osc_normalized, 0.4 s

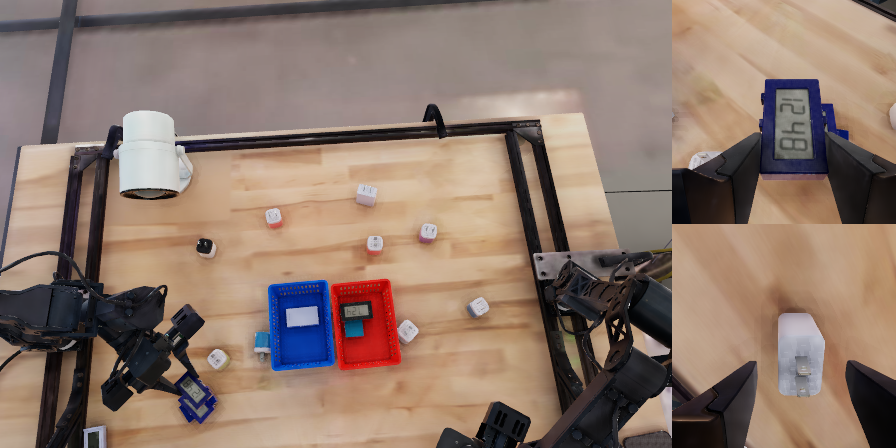R -264 -242 62, 1 -1 -100, 84 -54 2, 47. L -103 227 78, -56 -51 -65, -68 73 1, 33. Camera -152 -25 942, 33 -2 -94, -8 -100 0

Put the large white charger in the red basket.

[-0.003, -0.003, -0.108, 0.000, -0.003, -0.005, -0.06, -0.116, 0.034, -0.152, 0.002, 0.002, 0.001, 1.00]
